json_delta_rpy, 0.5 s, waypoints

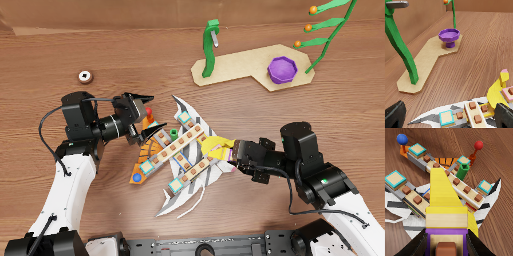R 219 -67 185, 34 74 -58, 94 -28 21, 31. L 335 124 222, 41 -87 -28, -91 -39 -11, 76. Camera 44 46 888, 34 -2 -94, -6 -100 0

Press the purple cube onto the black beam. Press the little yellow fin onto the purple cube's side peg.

{"right": {"position": {"x": 11.3, "y": 22.3, "z": 1.2}, "rotation": {"roll": -4.2, "pitch": 5.8, "yaw": -13.1}, "grip": 0.00}, "left": {"position": {"x": 46.9, "y": 51.3, "z": -5.3}, "rotation": {"roll": 3.8, "pitch": 6.0, "yaw": 9.9}}}
